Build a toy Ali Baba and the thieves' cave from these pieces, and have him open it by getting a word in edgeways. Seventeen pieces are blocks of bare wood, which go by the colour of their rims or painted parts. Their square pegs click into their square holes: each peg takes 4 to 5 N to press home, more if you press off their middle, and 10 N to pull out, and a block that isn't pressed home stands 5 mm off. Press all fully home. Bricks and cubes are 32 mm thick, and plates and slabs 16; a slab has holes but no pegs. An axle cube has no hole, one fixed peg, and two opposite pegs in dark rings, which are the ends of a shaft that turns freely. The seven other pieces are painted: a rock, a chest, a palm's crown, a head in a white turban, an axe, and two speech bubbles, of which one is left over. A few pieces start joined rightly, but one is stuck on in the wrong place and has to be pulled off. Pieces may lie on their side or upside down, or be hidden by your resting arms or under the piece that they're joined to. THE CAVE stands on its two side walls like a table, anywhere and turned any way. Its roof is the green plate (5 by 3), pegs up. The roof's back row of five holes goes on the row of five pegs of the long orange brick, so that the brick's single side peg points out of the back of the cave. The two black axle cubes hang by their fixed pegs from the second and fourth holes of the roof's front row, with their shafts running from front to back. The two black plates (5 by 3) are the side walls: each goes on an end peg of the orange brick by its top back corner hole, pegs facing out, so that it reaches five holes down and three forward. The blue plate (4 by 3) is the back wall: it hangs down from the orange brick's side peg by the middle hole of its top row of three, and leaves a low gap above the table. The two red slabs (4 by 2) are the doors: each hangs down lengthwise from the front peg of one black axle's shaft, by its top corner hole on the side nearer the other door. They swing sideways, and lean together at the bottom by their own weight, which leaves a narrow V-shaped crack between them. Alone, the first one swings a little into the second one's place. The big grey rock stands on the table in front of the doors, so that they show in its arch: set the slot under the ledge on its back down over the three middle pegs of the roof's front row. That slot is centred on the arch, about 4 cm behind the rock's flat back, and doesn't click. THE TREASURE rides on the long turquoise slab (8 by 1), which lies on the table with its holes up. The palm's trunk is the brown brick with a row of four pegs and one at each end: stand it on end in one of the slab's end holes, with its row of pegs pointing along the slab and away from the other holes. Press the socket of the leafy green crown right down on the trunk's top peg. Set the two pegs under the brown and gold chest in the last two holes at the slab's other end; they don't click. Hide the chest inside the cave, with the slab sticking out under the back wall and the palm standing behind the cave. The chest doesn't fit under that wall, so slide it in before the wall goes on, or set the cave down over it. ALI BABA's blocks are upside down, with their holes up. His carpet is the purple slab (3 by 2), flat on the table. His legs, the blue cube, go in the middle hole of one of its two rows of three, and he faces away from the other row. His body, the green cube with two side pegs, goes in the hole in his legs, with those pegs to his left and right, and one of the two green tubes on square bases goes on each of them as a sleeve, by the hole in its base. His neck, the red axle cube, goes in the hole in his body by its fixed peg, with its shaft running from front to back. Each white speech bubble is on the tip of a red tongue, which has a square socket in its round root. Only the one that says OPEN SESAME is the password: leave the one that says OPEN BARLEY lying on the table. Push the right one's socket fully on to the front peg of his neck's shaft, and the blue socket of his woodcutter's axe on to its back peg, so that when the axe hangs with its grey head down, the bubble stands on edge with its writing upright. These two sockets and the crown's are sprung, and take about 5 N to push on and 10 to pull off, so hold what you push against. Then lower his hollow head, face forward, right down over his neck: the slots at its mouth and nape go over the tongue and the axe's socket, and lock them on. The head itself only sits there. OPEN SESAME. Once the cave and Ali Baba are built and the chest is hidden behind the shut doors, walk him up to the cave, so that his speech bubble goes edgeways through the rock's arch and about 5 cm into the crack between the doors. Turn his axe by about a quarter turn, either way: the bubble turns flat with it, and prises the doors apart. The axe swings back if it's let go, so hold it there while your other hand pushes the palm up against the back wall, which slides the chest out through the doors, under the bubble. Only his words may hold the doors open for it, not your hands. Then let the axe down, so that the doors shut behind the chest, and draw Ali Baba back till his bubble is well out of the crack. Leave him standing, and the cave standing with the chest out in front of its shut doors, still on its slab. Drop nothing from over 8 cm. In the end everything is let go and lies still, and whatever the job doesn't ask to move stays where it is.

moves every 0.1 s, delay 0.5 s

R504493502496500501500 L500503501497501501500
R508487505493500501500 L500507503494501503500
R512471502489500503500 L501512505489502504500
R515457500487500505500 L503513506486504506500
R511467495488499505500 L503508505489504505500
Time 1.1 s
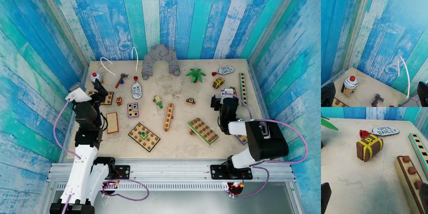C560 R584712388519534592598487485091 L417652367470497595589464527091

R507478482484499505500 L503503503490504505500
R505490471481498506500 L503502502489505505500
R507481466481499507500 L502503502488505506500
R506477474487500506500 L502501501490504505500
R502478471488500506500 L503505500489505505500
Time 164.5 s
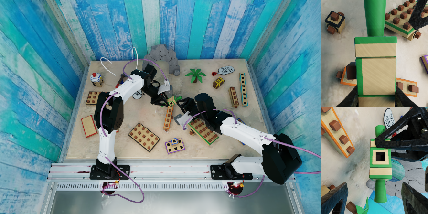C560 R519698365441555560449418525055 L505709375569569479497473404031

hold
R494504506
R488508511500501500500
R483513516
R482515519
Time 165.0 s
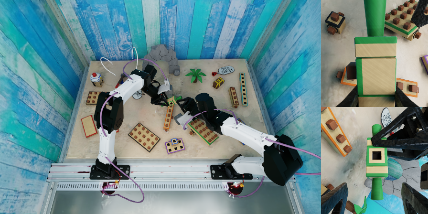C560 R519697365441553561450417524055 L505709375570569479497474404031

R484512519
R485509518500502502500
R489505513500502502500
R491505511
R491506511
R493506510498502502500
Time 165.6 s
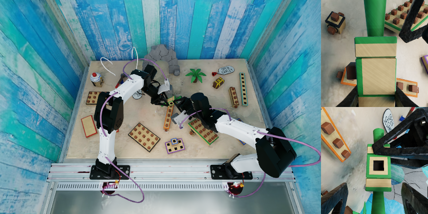C560 R514700369441554560449418524055 L505709375570569479497474404031

R493509509497502501500
R493508508498502501500
R494507508
R494509507
R494509508497501501500
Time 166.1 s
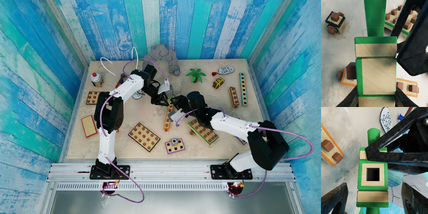C560 R511702373441552561450417523055 L505709375570569479497474404031

R493509508497501501500
R493509508497501501500
R495508506
R496507504
R497506503
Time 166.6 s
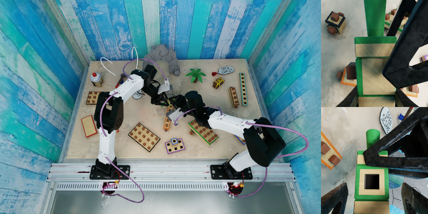C560 R509703374441552562450417523055 L505709375570569479497474404031

R497506503
R497506503497501501500
R497506503497501501500
R498506502
R499504501
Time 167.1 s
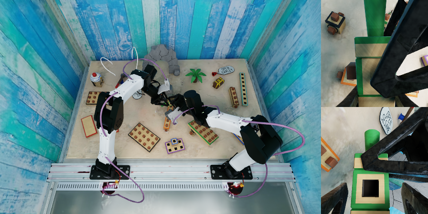C560 R508704376441552562450417523055 L505709375570569479497474404031

hold
hold
hold
R500501500500500500460
R500501500500500500460
R500501500500500500464
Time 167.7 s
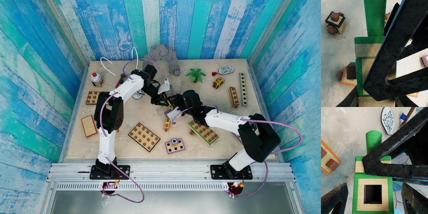C560 R508705376442553561451417525055 L505709375570569479497474404031

R500501500500500500470
R500501500500500500470
R500500500500500500470
hold
hold
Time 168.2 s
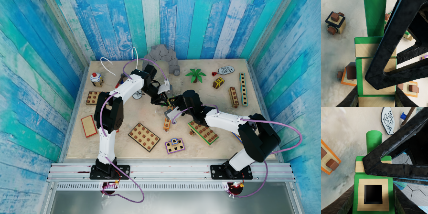C560 R508705376442553561451417525031 L505709375570569479497474404031

hold
hold
L500500500500500500525
L500500500500500500525
L500500500500500500522
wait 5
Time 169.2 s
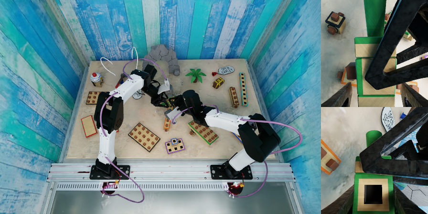C560 R508705376442553561451417525031 L505709375570569479497474404054

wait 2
L494495501
L488489503
L482483505
L477479506
L474480506
L474483504
L479487500
L483490499
L487495498
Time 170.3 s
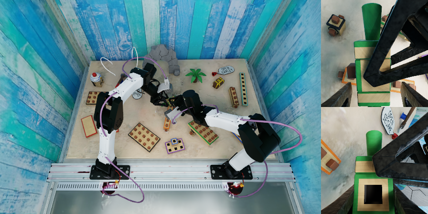C560 R508705376442553561451417525031 L503704376569569480497475403054

L491499498
L493503498
L494503499
L495503500
L495503500
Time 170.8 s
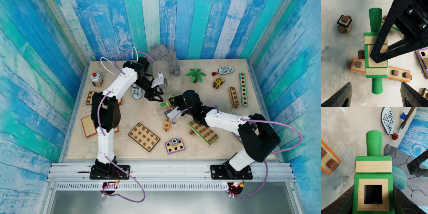C560 R508705376442553561451417525031 L497698378569569481497476403054

L495503501
L495503500
L495503500
L495503501
L495503500
L495503500
L495503501
L495503501
L495503500
L495503501
L495503501
L495503501
L495503501
L495503501
L496503501
L497502500
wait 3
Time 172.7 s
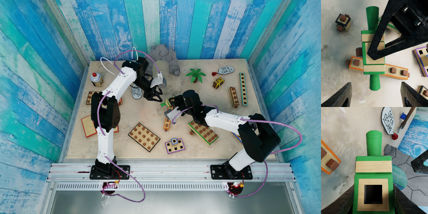C560 R508705376442553561451417525031 L496698377569570480497475403054

hold
R499500495497499501490 L496491500502499499505
R498500490493499503490 L491482501505497499505
R498499484488499504490 L487469497509495500500
R497499477484498505490 L484456493513493501500
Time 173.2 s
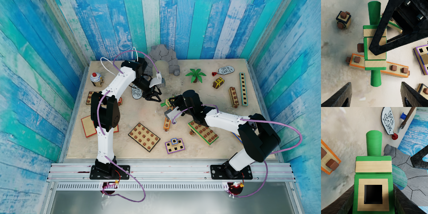C560 R508705376442553561451417525031 L495699378569570479497474403054

R496496477485497505490 L486455490513494502500
R497494474484497506490 L489456485513493504500
R497494472483498506490 L490464481512492506500
R497495469481498507490 L491467476511491508500
R498496467480498506490 L494466472512490509500
R499497467479498506490 L499467467512490509500
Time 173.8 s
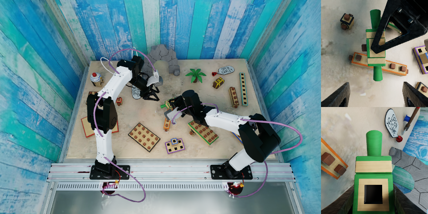C560 R507707373441558556453419535031 L491690376571569487500481402058

R499497466479498506490 L500471465511490509500
R499496472483498505490 L498481478509490507500
R500497471483498504490 L497485480509489506500
R500497470482498504490 L497489476508488506500
R501496467480499504490 L500486468510488506500
